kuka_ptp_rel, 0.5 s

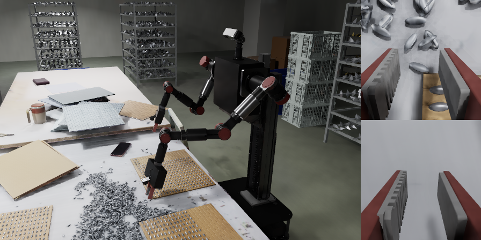R joints 122 -101 -86 -98 -19 109 9, 432 -294 104, 33 -11 -94, -30 -95 0, 21. L joints -134 -95 109 -45 -3 73 -22, 637 344 34, 30 2 -95, 8 -100 0, 27. Camera 938 1617 888, -32 -88 -34, -94 34 0

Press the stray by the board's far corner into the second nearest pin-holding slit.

R: GRIP(21.3)
L: PTP_REL {A1 0.86, A2 -0.09, A3 0.10, A4 1.12, A5 0.31, A6 -1.96, A7 -0.21}
L: GRIP(25.2)
